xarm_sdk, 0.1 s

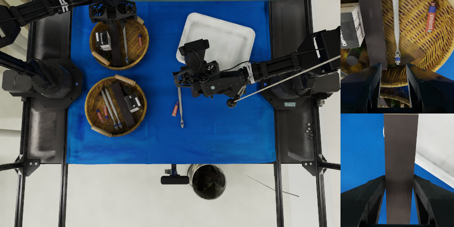R 31 -67 137, 54 16 -83, 28 -96 0, 26. L 184 196 155, 0 1 -100, 9 -100 -1, 25. Camera -235 11 958, 12 -1 -99, 0 -100 1
right.set_servo_cartesian([30.5, -67.3, 136.8, 179.8, -34.3, 16.6])
right.set_gripper_position(319)
left.set_servo_cartesian([183.7, 196.4, 154.6, -179.5, 0.0, 5.2])
left.set_gripper_position(309)

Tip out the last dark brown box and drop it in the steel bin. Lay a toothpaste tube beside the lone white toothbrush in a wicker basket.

right.set_servo_cartesian([-2.9, -79.1, 141.1, 179.4, -35.2, 20.3])
right.set_gripper_position(0)
left.set_servo_cartesian([183.5, 196.7, 154.7, -179.6, 0.0, 5.2])
left.set_gripper_position(321)
